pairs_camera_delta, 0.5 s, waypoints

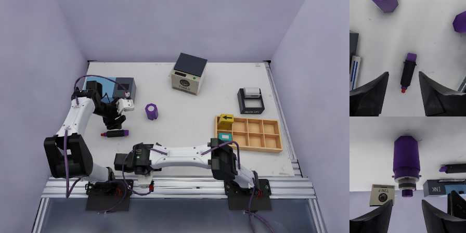R -106 126 864, -1 -2 100, -100 -1 -1, 58. L -257 20 946, 50 26 83, 30 84 -44, 59. Camera 957, -1 -47 -88

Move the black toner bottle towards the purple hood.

R: position x=+0 y=+0 z=+0 rotation rx=+0.1 ry=+0.0 rz=-0.1 grip=-1 | L: position x=-19 y=+36 z=+26 rotation rx=-3.3 ry=-7.2 rz=+17.0 grip=+1
